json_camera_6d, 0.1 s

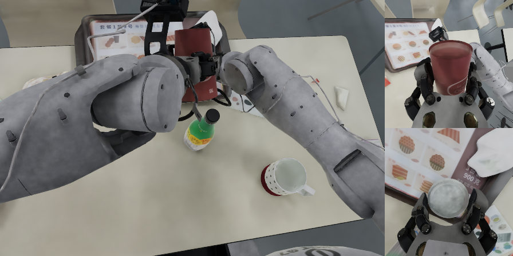R 16 -162 901, -46 -16 87, 79 -53 32, 98. L 7 -129 602, 32 -39 86, 95 6 -32, 79. Camera 838, 18 -29 -94
{"right": {"position": [0.016, -0.162, 0.901], "rotation": [-0.412, -0.834, -0.367, 0.786, -0.529, 0.319], "gripper": 0.098}, "left": {"position": [0.007, -0.129, 0.602], "rotation": [-0.077, -0.918, -0.389, 0.946, 0.056, -0.319], "gripper": 0.079}}

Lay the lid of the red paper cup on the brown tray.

{"right": {"position": [0.013, -0.153, 0.924], "rotation": [-0.417, -0.838, -0.350, 0.792, -0.525, 0.312], "gripper": 0.056}, "left": {"position": [0.015, -0.116, 0.604], "rotation": [-0.050, -0.887, -0.459, 0.944, 0.107, -0.311], "gripper": 0.038}}
